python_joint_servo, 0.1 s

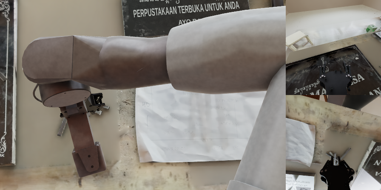R joints 93 28 -118 -109 -14 -19 64, 300 -67 52, 0 0 -100, -18 98 0, 19. L joints 7 20 -20 -117 3 54 -41, 475 342 138, 80 -20 -57, -26 -96 -2, 70. Camera 150 -172 757, 24 -3 -97, -6 -100 1
right.servo_j([1.623, 0.489, -2.061, -1.900, -0.250, -0.333, 1.109])
right.gripper.move(0.019)
left.servo_j([0.123, 0.351, -0.346, -2.044, 0.055, 0.938, -0.713])
left.gripper.move(0.070)

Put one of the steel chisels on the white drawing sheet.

right.servo_j([1.606, 0.459, -2.067, -1.838, -0.220, -0.376, 1.105])
right.gripper.move(0.018)
